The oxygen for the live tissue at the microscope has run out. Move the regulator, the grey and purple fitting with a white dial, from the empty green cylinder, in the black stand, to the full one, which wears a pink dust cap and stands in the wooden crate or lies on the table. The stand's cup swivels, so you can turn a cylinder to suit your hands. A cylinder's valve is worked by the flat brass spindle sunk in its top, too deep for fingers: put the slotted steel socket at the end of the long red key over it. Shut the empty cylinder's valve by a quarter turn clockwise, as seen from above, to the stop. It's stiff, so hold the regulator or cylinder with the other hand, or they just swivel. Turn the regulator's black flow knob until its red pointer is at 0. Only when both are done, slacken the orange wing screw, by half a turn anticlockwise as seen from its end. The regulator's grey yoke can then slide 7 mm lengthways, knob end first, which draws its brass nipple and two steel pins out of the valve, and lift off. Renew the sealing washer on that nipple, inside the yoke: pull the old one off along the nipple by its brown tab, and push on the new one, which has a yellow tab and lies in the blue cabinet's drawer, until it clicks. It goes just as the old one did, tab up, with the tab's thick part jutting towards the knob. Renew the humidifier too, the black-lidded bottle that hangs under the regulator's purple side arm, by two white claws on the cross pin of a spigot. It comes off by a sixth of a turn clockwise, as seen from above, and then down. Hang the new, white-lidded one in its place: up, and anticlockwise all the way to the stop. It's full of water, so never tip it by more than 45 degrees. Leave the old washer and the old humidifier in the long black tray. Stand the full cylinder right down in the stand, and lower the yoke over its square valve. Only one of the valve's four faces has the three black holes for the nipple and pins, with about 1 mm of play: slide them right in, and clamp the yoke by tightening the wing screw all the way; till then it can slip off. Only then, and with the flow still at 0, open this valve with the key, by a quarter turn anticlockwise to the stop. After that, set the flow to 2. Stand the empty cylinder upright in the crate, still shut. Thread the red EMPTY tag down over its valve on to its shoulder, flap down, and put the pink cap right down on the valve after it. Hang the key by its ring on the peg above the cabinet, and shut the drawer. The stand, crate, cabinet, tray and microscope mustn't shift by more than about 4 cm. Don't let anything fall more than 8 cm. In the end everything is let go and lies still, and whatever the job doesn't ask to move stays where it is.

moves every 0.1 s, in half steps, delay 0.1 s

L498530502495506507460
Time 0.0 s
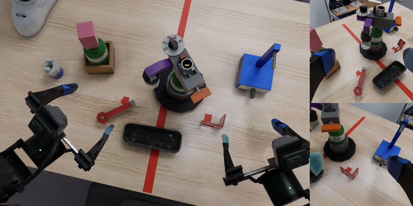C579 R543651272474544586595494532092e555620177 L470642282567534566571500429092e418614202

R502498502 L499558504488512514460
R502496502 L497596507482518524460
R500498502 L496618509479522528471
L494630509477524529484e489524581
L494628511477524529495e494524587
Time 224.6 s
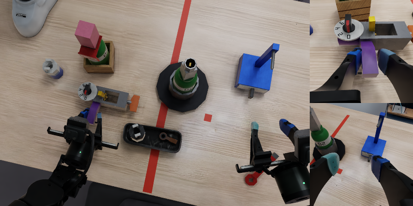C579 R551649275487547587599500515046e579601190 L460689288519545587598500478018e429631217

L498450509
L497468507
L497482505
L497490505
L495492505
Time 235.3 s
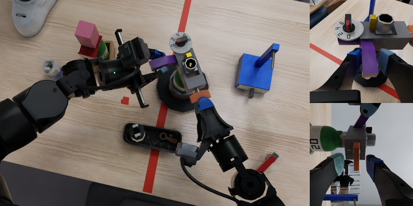C579 R520659288468501595500400500032e561631201 L504656307586542530534499406018e426620257

R493498507500498500468
R496498501500498502482
R498500498500498500493
R498500498500498500493
R498500498500498500493
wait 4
R498500500493500520493
R498500500487500539493
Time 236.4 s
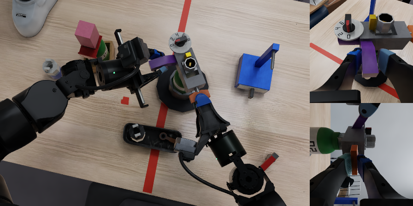C579 R519658290468501595503400502008e560632202 L504656307585542531534499406018e426620257

R498502500483500550493
R498502500482500556493
R498500500479500563493
R498500500476500568493
R498500500475500572493
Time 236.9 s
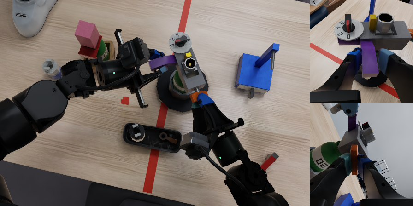C579 R519658290468501595550415518008e558633203 L504656307586542531534500406018e426620257

R496500499473500576493
R498500500472502580493
R498500500472502582493
R498500500471502585493
R498500500469502587493
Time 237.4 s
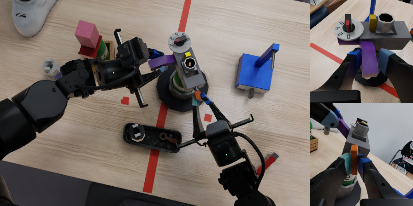C579 R520658291466501594591474533008e553635203 L504656308585542531534500406018e426620257

R498500500469502587493
R498500500469502587493
R498500500469502587493
R496500501469502585493
R498500500471502583493
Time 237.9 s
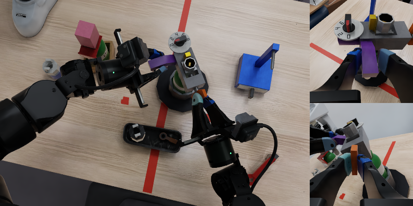C579 R520658291466500594580553529008e547637201 L504656308585542531534500406018e426620257

R496498499472502580493
R496500499473502574493
R496498499475502572493
R496498499475500566493e494498491
R496498499479498561493e490498490
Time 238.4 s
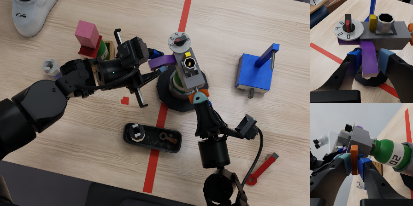C579 R520659291467500595526596509008e541637197 L504656308585542531534499406018e426620257

R498500498482498554493
R496500499483498550493
R496498499489502530493
R495498497495508517493
R496498499498504509493
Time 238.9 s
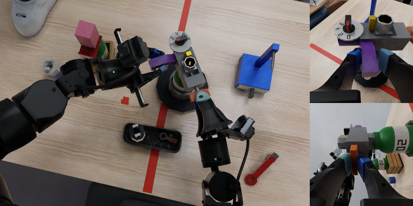C579 R520659291466501594492600497008e529638195 L504656308586541531534499406018e426620257

R496498499
R496498499
R498498498
R498498500
hold
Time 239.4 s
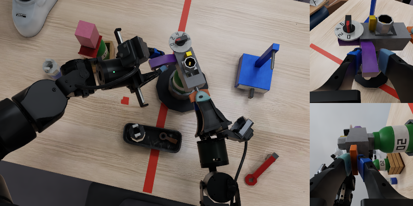C579 R520659291468501595490599496009e527637194 L504656308586541531534500406018e426620257

hold
hold
hold
hold
R498498500502498500524
R498498500502498500524
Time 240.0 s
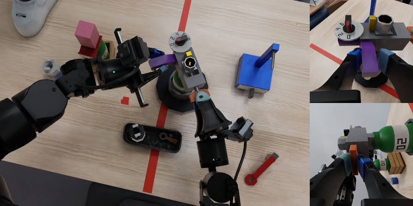C579 R520659291468500595488599496011e527637194 L504656308586541531534500406018e426620257

R500500498502500498518
hold
hold
hold
hold
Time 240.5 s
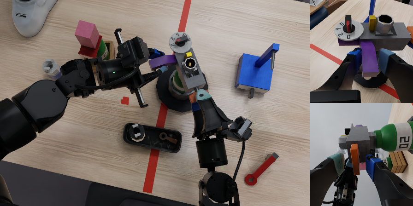C579 R519658291467499594488599496031e527637194 L504656307586541530534499406018e426620257

R510502478502500489500
R518502454505500481500
R519506448505500481500 L499500496500482500490
R520508452503500483500 L498500490500468500490
R511506472500500490500 L498500480500460500490
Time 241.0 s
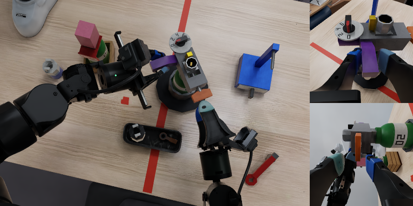C579 R521658284467498594498600501031e528635190 L504656307583541537541499409018e425621255

R508504486 L498500480500454500490
R504502497e520498496 L499498484500464500490
R504502499e522500498 L502498489498476498490
L501498496498488500527
L500500500500496500527
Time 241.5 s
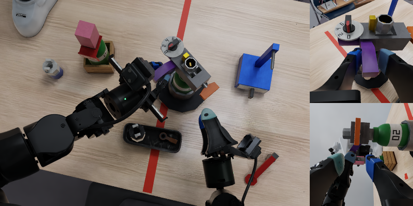C579 R522658281467499594501600501031e531634187 L503656303569541559565499424020e425625248

L500498502500498500522
hold
L501498504
L499498504
L499498504
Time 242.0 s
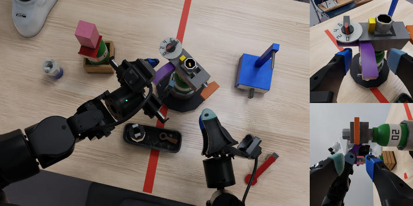C579 R523659281467500594502600501031e531634187 L504656303569542560566499425044e425625248

hold
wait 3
R510510490494504489500 L481488483
R521520480487508476500 L461478466
R534532465481512461500 L427494469500494500512
R546542453475516452500 L406512477500486500512
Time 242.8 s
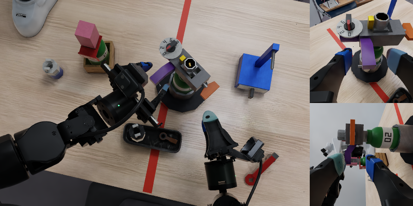C579 R525661279471509595513599495031e532633185 L499654299568541561567499426047e420622245

R549546448473518450500e511472461 L387540496499476504507
R547546447473518450500e514474465 L383556507498470502500
R543546447472514448500 L379568516499468504500
R541544448473514450500 L377570515497468507500
R544544449473516450500 L375568515497468505500
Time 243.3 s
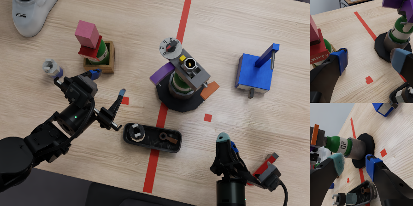C579 R537673268497539592552579468031e532628178 L472664300553541574582499443056e412616236

R548542451473518450500 L375566515497468505500e505512473
R545544449473518450500e499494494 L377566515497468505500e512520475
R547548447473518450500e504500499 L383566514498468500500
R538548450471512452500 L392560512498472502500
R542546452473514450500 L404550510498476502500
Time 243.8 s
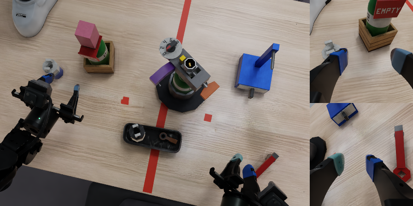C579 R549683255532553578573539443031e531626176 L442680304530544585594500467056e414619232

R537540461478514457500 L433532510500482502500
R531536468479514465500 L453522509500486502500
R525522479487510474500e505514517 L479510506502494500500
R516516487493506483500e510512512 L492500503
R506510499497500492500
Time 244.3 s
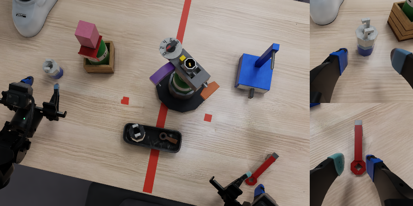C579 R557691246557552564573503432031e529628179 L429687305519545588598501479056e418623233

R504504501
hold
hold
hold
hold
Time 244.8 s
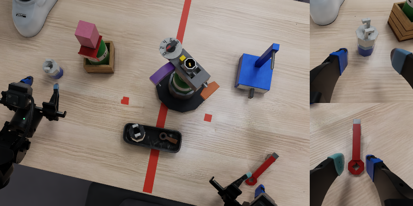C579 R558692245558551563573501432031e530629179 L429687305519544588598501478056e418624234

L505508517
L510518535
L514524544500502498500
L512526543
L505518536
L505516528
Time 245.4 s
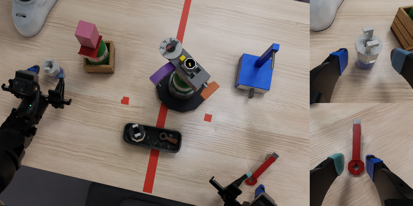C579 R558692246558551563573501432031e530629180 L431690314520543588598499478056e425628240

L503510514498500502460
L503506504498500502460
L500502498500500502460
L502502498500502500464
L502504498498502500464
